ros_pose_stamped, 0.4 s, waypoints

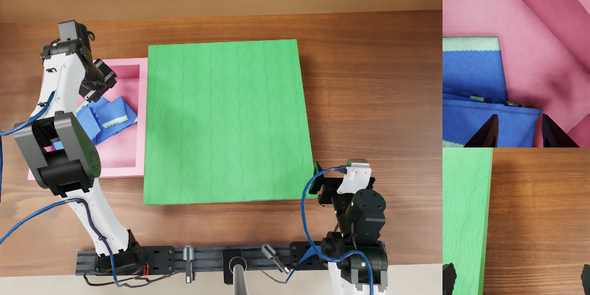R 206 -259 120, 89 -3 -45, -6 -100 -4, 92. L 461 346 79, 20 5 -98, 70 -71 10, 31. Camera 18 18 885, 31 0 -95, -3 -100 -1
right_pose: {position: {x: 0.2064, y: -0.2588, z: 0.1197}, orientation: {x: -0.850, y: 0.035, z: -0.526, w: 0.003}}
right_gripper: {position: 0.0924}
left_pose: {position: {x: 0.4607, y: 0.3462, z: 0.0793}, orientation: {x: 0.918, y: 0.383, z: 0.103, w: 0.013}}
left_gripper: {position: 0.0312}

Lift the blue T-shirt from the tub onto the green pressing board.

right_pose: {position: {x: 0.2064, y: -0.2588, z: 0.1198}, orientation: {x: -0.850, y: 0.035, z: -0.526, w: 0.003}}
left_pose: {position: {x: 0.4779, y: 0.3716, z: 0.0591}, orientation: {x: 0.897, y: 0.429, z: 0.101, w: 0.024}}
left_gripper: {position: 0.0317}
